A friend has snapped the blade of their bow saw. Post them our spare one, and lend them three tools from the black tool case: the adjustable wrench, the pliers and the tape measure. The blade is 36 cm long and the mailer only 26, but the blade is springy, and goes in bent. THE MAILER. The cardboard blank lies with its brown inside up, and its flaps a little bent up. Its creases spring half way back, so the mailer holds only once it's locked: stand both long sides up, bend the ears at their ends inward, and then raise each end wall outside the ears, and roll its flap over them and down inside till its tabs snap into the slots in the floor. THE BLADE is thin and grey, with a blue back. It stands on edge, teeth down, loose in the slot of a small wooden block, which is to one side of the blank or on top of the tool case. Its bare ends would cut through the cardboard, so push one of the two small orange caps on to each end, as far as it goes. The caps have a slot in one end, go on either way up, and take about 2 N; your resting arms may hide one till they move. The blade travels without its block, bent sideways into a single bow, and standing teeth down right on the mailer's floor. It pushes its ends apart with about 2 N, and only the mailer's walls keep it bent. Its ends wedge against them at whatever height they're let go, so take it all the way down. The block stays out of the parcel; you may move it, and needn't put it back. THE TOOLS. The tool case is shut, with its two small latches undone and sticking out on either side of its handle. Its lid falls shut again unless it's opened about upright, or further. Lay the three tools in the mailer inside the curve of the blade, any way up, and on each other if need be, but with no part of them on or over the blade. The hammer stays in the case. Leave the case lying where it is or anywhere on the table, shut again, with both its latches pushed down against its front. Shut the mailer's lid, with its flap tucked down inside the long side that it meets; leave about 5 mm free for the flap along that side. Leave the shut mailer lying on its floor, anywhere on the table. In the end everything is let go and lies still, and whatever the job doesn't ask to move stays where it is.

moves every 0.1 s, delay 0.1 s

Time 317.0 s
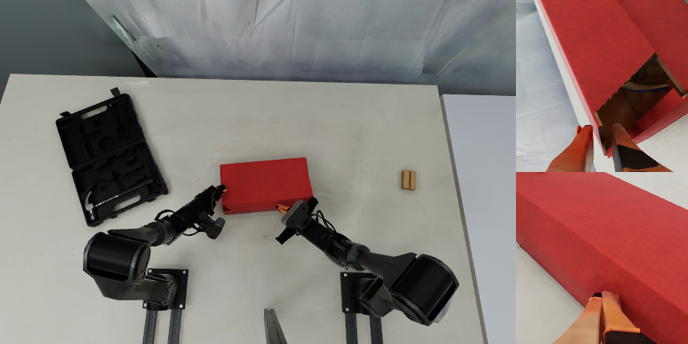C572 R514728293439556556567499574000 L473723306559546566462588472014

R496496501 L496519489494501506500
R497496501 L496518489493501505500
R497496501 L496518489493501505500
R497497502 L496518490493500505500
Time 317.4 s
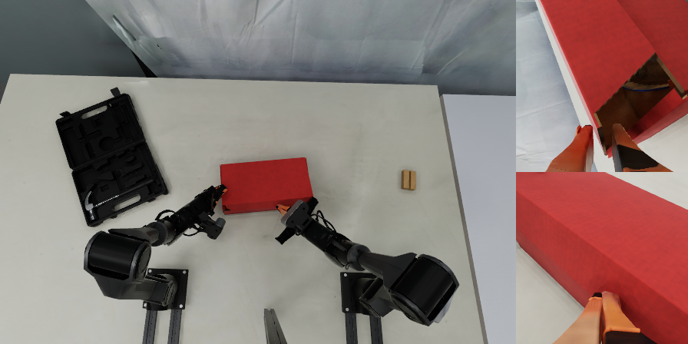C572 R514728293439556556567499574000 L473723306559546566462588473014

R496496502 L496519489493500505500
R496496501 L496519489493500505500
R497496501 L496518489493501505500
R497496501 L497518489493501506500
R497496502 L497518489493501506500
R496496501 L496518490493500505500
R497497501 L497518489493501505500
R500500500500500500500 L500500500500500500500
hold
L499503499
L499503499
R497499497500503499500 L499503498
R494498494499506498500 L500503498
R483498493499511495500 L500503498
R475496495499514494500 L499503499
R478496497500511496500 L499503499
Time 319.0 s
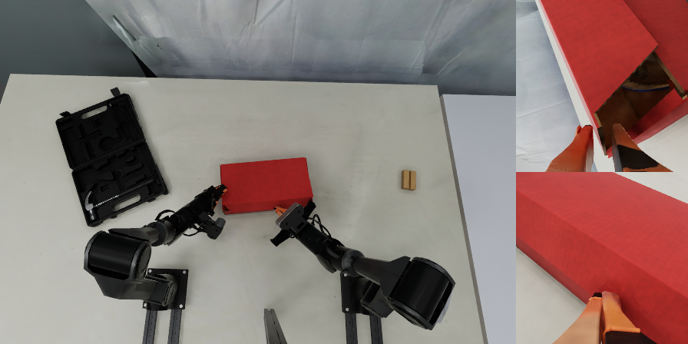C572 R510727291448559562575497566000 L473723306559546566462588473014

R481498498499510496500 L499503499
R481499498499508496500 L499502499
R480497499500506496500
R483497499500505497500 L500501499
